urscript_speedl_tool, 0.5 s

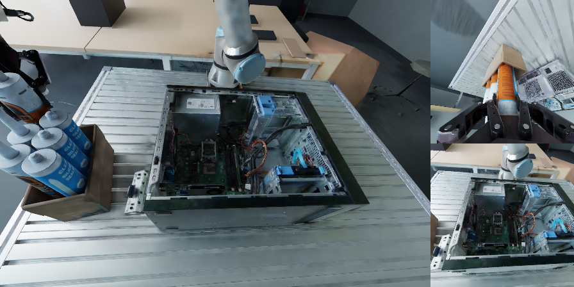R -333 257 252, 54 67 -51, 69 0 73, 48. Camera 486, 8 80 60, 100 -10 0

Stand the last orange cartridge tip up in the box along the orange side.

speedl(in_tool([0.036, -0.003, 0.033, 0.00, 0.00, 0.00]), a=5)
rq_move(149)
